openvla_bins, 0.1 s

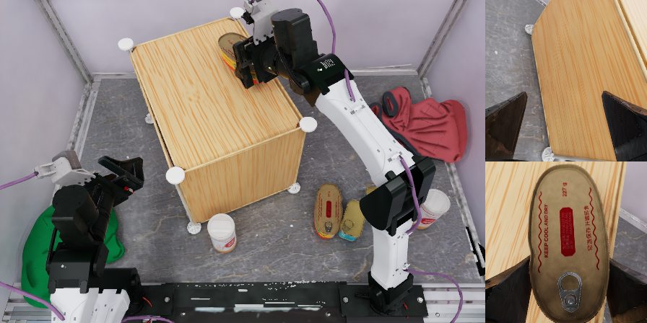R 18 -225 849, -54 -40 74, 80 -53 30, 67. L -266 17 817, -3 -75 66, 80 -42 -43, 84. Camera 961, -3 -50 -86

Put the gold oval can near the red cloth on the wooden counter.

127 128 133 127 128 128 158 128 128 128 128 128 128 255
